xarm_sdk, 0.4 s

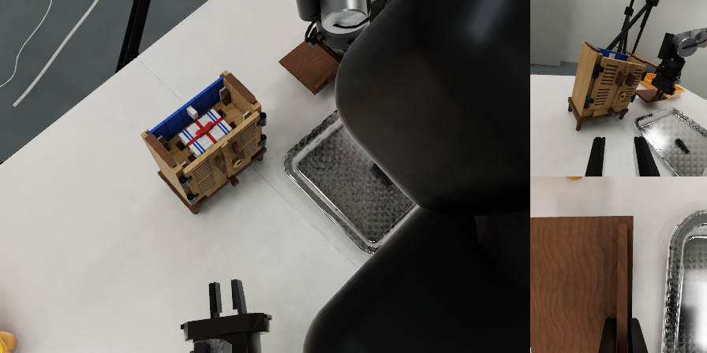R 373 -334 74, -5 -24 -97, -100 5 4, 8. L 204 142 184, 79 -60 12, -60 -72 35, 23. Camera 106 162 884, 24 -24 -94, -71 -71 0
right.set_servo_cartesian([372.8, -333.9, 73.8, 177.9, -13.9, -92.2])
right.set_gripper_position(154)
left.set_servo_cartesian([203.9, 142.5, 183.9, 71.4, -68.4, 70.1])
left.set_gripper_position(464)

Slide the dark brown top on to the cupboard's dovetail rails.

right.set_servo_cartesian([342.9, -304.8, 196.0, 178.5, -13.8, -92.0])
right.set_gripper_position(0)
left.set_servo_cartesian([203.9, 142.6, 183.8, 71.5, -68.5, 70.1])
left.set_gripper_position(458)
